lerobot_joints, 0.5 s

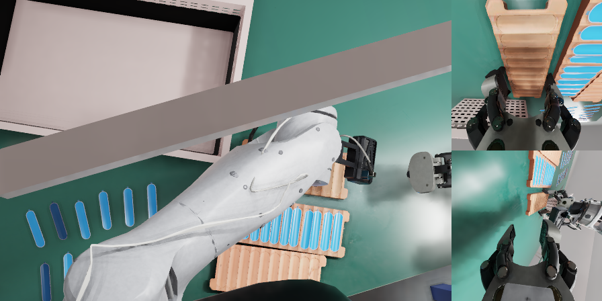R joints -75 -13 40 -80 -142 28 -53, 272 -334 76, 13 80 -59, 10 58 81, 52. L joints 29 -117 2 -30 55 -44 -58, 335 -150 15, 1 -1 -100, -93 36 -1, 73. Camera 205 -17 1186, 15 -4 -99, -23 -97 0
{"right_j1.pos": -74.8, "right_j2.pos": -13.1, "right_j3.pos": 40.1, "right_j4.pos": -79.9, "right_j5.pos": -141.8, "right_j6.pos": 28.4, "right_j7.pos": -53.1, "right_grip.pos": 43, "left_j1.pos": 29.1, "left_j2.pos": -117.5, "left_j3.pos": 1.6, "left_j4.pos": -29.8, "left_j5.pos": 55.4, "left_j6.pos": -43.8, "left_j7.pos": -57.8, "left_grip.pos": 60}

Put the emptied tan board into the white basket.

{"right_j1.pos": -74.8, "right_j2.pos": -13.1, "right_j3.pos": 40.1, "right_j4.pos": -79.9, "right_j5.pos": -141.8, "right_j6.pos": 28.4, "right_j7.pos": -53.1, "right_grip.pos": 43, "left_j1.pos": 25.0, "left_j2.pos": -109.9, "left_j3.pos": -5.7, "left_j4.pos": -50.4, "left_j5.pos": 44.2, "left_j6.pos": -40.3, "left_j7.pos": -78.0, "left_grip.pos": 48}
